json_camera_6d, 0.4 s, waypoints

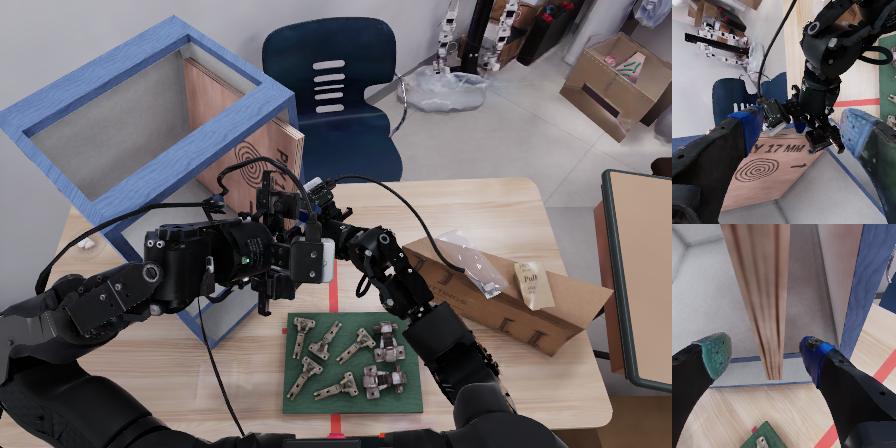R -88 -3 789, -74 -22 64, 65 -50 58, 50. L -29 14 556, 59 -12 80, -6 98 19, 56. Camera 925, -1 -52 -85
{"right": {"position": [-0.088, -0.003, 0.789], "rotation": [-0.192, -0.842, -0.505, 0.646, -0.495, 0.580], "gripper": 0.050}, "left": {"position": [-0.029, 0.014, 0.556], "rotation": [0.802, 0.155, -0.576, -0.057, 0.981, 0.186], "gripper": 0.056}}

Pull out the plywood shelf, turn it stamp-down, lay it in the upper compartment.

{"right": {"position": [-0.103, -0.007, 0.801], "rotation": [-0.193, -0.844, -0.500, 0.647, -0.493, 0.582], "gripper": 0.008}, "left": {"position": [-0.028, 0.015, 0.556], "rotation": [0.803, 0.161, -0.574, -0.064, 0.981, 0.185], "gripper": 0.056}}
